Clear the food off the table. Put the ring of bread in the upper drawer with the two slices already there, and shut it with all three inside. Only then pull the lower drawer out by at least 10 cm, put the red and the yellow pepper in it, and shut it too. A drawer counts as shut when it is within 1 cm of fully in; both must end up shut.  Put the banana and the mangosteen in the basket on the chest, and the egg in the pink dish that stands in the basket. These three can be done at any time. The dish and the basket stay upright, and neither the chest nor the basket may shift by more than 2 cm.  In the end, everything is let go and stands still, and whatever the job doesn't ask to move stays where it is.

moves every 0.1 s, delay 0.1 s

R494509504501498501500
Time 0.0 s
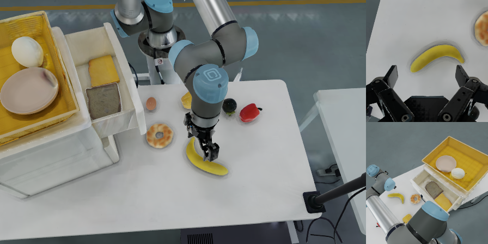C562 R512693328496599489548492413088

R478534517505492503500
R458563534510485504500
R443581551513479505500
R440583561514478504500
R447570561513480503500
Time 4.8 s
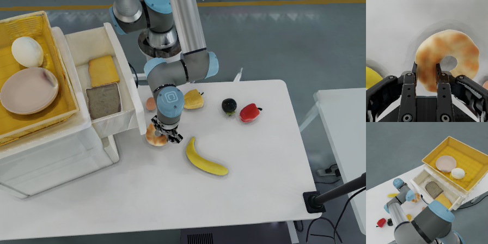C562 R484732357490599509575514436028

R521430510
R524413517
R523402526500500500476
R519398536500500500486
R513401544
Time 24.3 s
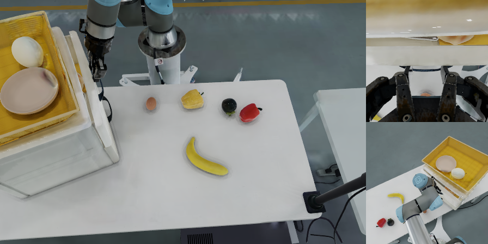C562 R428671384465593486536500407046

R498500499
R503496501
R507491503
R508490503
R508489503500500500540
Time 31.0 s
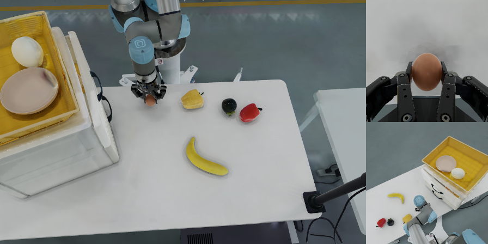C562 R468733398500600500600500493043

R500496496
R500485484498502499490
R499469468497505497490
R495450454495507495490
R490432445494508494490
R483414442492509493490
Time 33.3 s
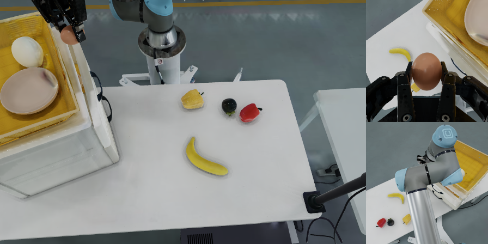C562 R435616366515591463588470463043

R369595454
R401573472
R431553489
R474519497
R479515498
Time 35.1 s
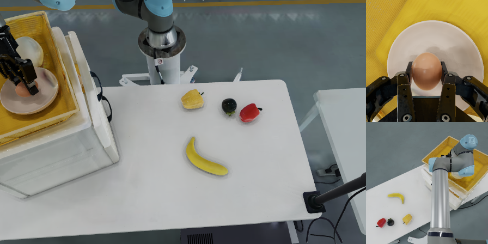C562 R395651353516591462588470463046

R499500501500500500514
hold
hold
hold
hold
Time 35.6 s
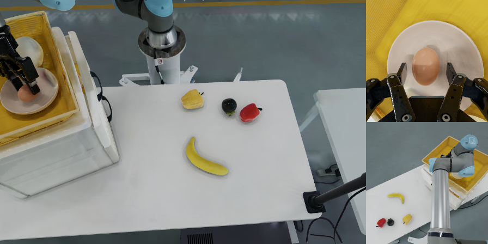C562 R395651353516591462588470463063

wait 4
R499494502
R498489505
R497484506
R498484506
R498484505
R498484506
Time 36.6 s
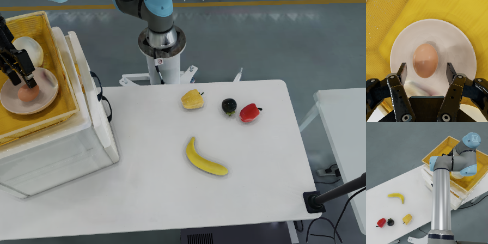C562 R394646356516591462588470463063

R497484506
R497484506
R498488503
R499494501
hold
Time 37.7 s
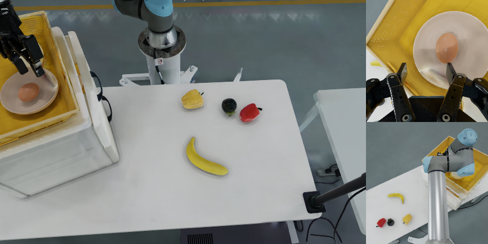C562 R411635357516591462588470463063

R560486509
R515497502
hold
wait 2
R504505498501499500500
R518515492502495501500
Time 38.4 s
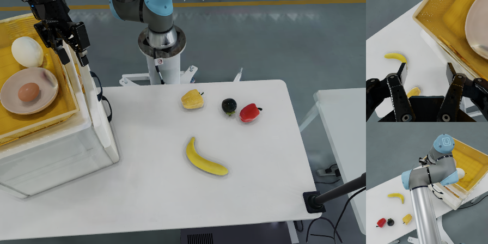C562 R433630360516591462588470463063

R538531484503490502500
R560547478504485503500
R579561477505481504500
R596572482507477505500
R608580491507474507500
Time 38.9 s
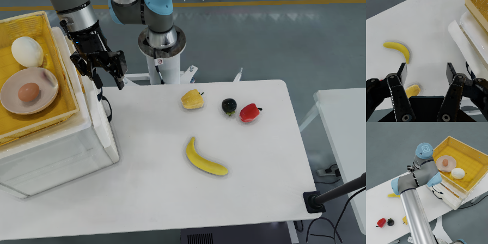C562 R457648352519594471595475481063

R617586504507471508500
R620588518506470508500
R618589533506469509500
R610587547506469509500
R599583558505469510500
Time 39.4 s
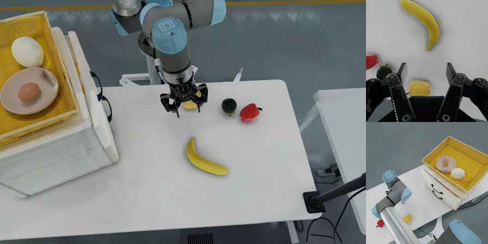C562 R510688358515598490596487524063

R585576564504471509500
R570567565502473509500
R554557561502477508500
R539545553501481507500
R526533541501486505500
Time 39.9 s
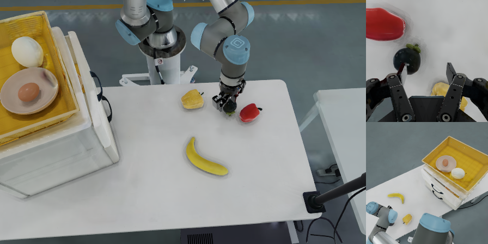C562 R544719385504600499578498562063

R514520526500491503500
R506509511500496501500
R501503503
hold
hold
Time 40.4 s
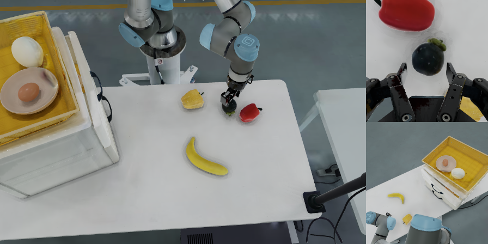C562 R550726394500600500571500570063

hold
R500506501500499500525
R500511501501499501525
R500509501501499501524
R500504500500500500512
R500506500
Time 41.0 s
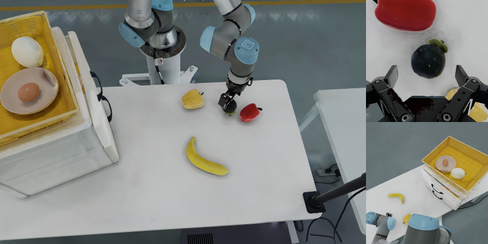C562 R550729394499600501571500571088

R500512500
R500515500
R500515500
R500514500
R500514500
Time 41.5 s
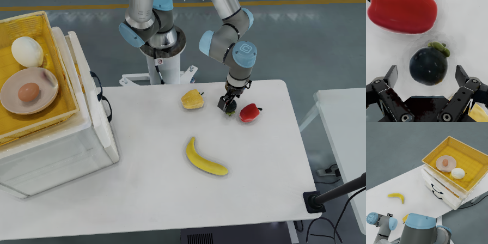C562 R550734394500600500571500571088

R500511500
R500510500
R500508500
R500506500500500500460
R500502500500500500460
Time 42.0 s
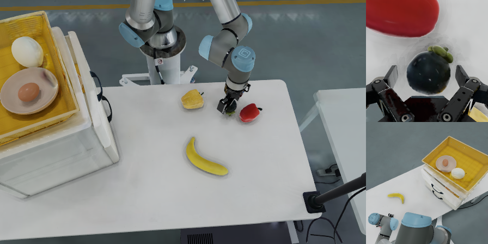C562 R550739394500600500571500571088

R500500500500500500460
R500500500500500501460
R500500500500500501460
R500500500500500500460
R499500500500500500460
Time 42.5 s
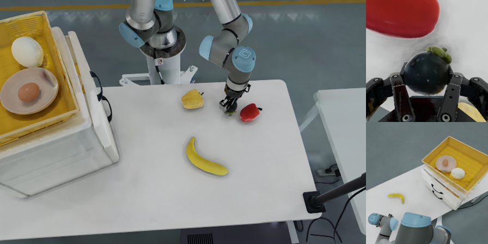C562 R550739394500600500571500571057

R499500501500500500460
R499500501
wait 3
R500494500
R500488500
R501483500
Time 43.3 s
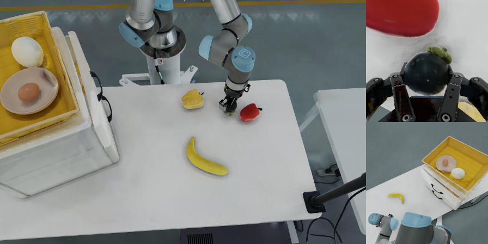C562 R550738394500600500571500571057

R501482500
R501482500
R501488499
R501495499
hold
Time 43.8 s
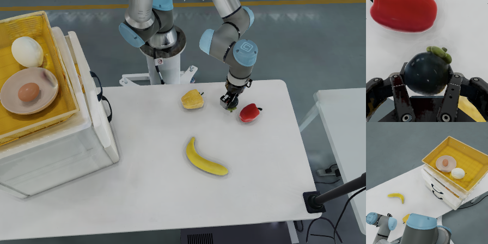C562 R550732394500600500571500571057

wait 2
R498495494500501500490
R493484477499505499490
R482467453498510499490
R468447431497515498490
R448429416497518498490
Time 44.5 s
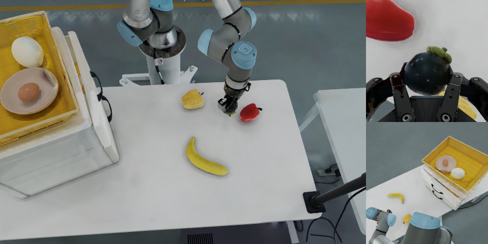C562 R546724383500600499576500564057

R425413408496521497490
R400400410495524498490
R429432445496516499490
R415426455496517499490
R392412462496519499490
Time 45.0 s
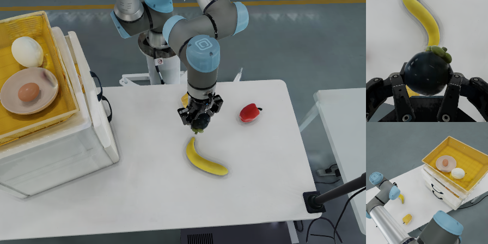C562 R512689349502600492592501538057

R404421467496517499490
R402423485496517500490
R388415500496519501490
R401424501496516500490
R412434516496514500490
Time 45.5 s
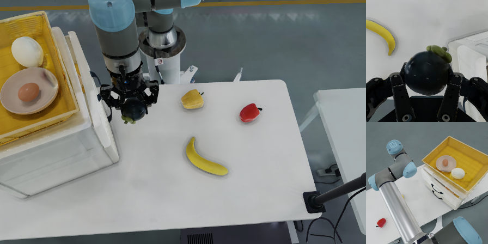C562 R463650339499599485600502509057

R412433526496514501490
R393417538496518501490
R423439537497513501490
R454463527498509500490
R481484513499504501490
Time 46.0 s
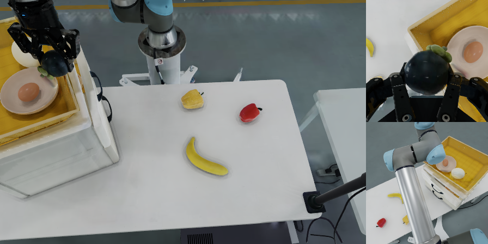C562 R425621352494598481599503487057

R496495504
hold
hold
hold
R491503501
R465513503
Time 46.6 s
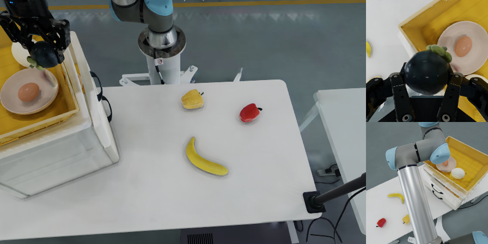C562 R422619354493598481599504485057

R428526509
R397539520501502500490
R380547533
R377550546500502500490
R386547554
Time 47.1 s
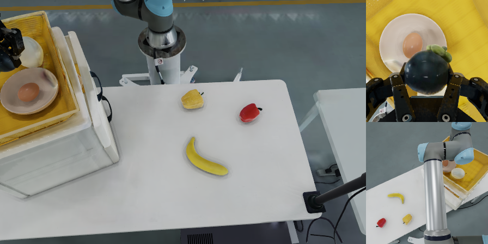C562 R383633363493598481598504483057

R408539552499502500490
R441527537
R474513517
R493504504
hold
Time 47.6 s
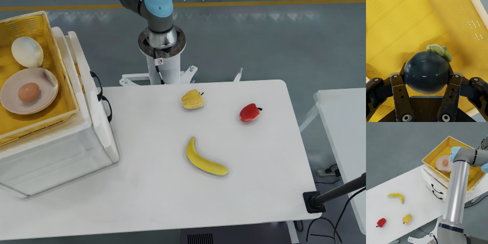C562 R352646380492598480598504481057

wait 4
R500506500
R500511500
R500512500
R500508500
R500506500
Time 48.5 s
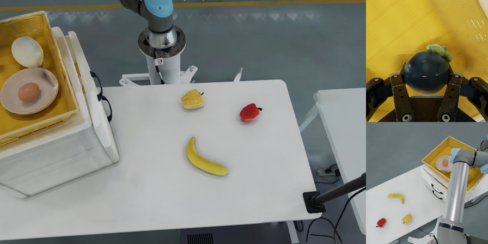C562 R352649380492598481598504481057

R500506500
R500504500500499501520
R501501500500499501520
R501499500500500501520
R501499500500500500514
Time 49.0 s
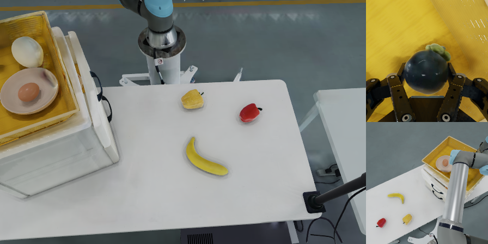C562 R352652380492598481598505482069

hold
hold
hold
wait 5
R500493501
R501488503
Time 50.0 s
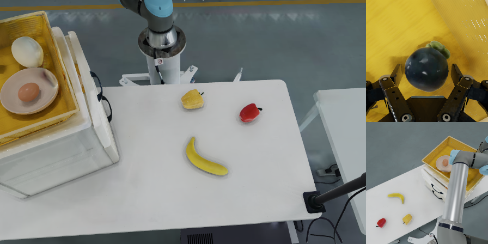C562 R352651380492598481598504482076

R501483503
R501484504
R501489502
R501489503
R501487502
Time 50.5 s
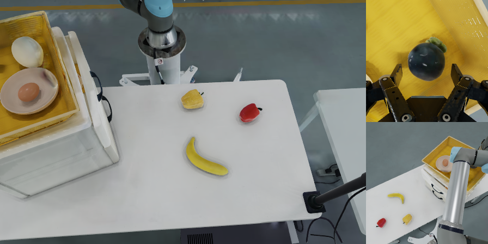C562 R353645381492598481598505482076

R501483503
R502484503
R501490502
R501495501
hold
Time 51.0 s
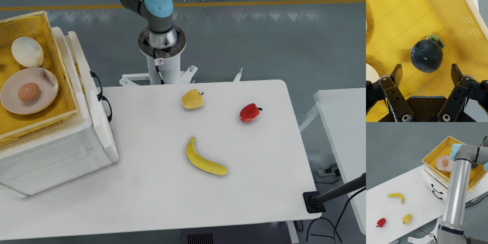C562 R353639382492598481598505482076

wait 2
R509499490500498500500
R532497464500491500500
R567495431500482499500
R602494408501474499500
R628494402502470499500
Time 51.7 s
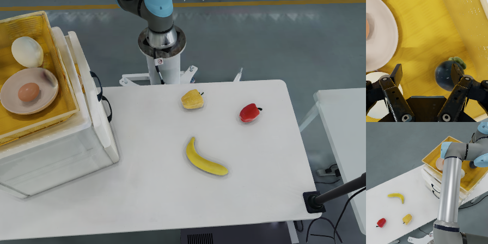C562 R369638367495598480600504496076

R588496438501480500500
R592497447501480499500
R600497452501480499500
R622495447501476499500
R580498471501485500500
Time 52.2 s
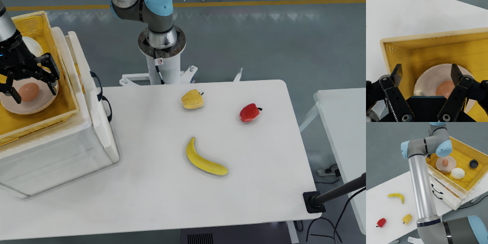C562 R418635335504598481594503533076

R536500488501493500500
R509501497
hold
hold
hold
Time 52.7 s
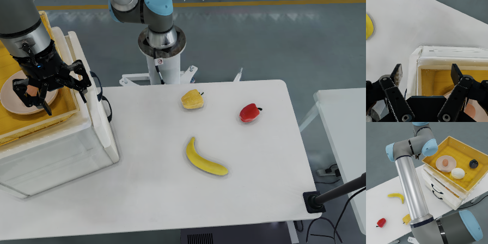C562 R432634330506598482591502542076

hold
R504506496500499500500
R516520488500497500500
R534540478500493500500
R553561471500490499500
R568578469501488499500
R582591474501486499500
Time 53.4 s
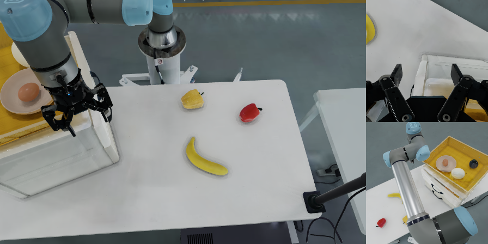C562 R446650322508598483586502550076

R591600483501485500500
R597605495500484500500
R596605508501484500500
R591600521501484500500
R581592530501485500500
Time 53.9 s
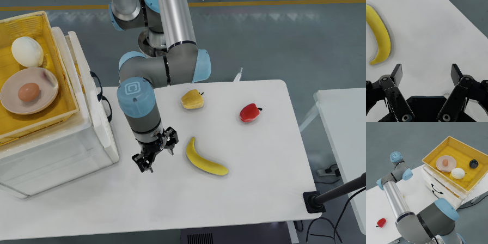C562 R488697318512598486572501570076

R570580536501486500500
R556566536501488500500
R540548531501491500500
R523529520500495500500
R510512509
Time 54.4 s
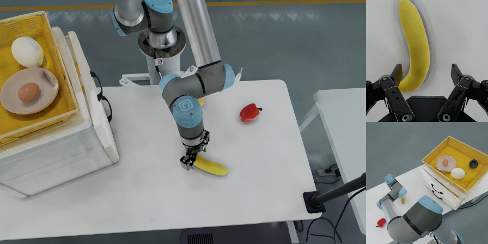C562 R515728332514599490557500582076

R503504503
hold
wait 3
R501505500500500499493
R502510499500500499493
R503515499500500499493
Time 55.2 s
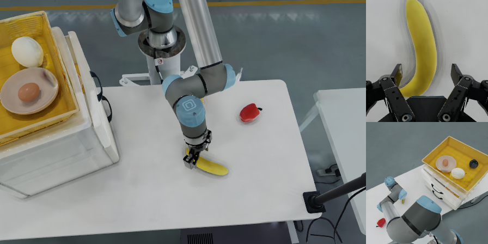C562 R517731334514598490556500583073

R502516498
R502512499
R502511499
R502511499
R502513499
